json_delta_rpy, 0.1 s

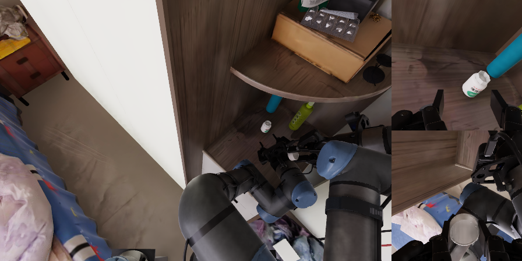R 321 -291 365, 19 61 -77, -48 -62 -62, 34. L 484 -306 107, 86 11 -50, 37 -81 45, 56. Camera 73 -10 985, 46 1 -89, 1 -100 0

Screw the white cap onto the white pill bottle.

{"right": {"position": {"x": 3.6, "y": -0.6, "z": -9.8}, "rotation": {"roll": -4.5, "pitch": -3.5, "yaw": 4.3}, "grip": 0.00}, "left": {"position": {"x": 17.0, "y": -8.3, "z": -8.8}, "rotation": {"roll": 5.7, "pitch": 0.7, "yaw": 2.1}}}
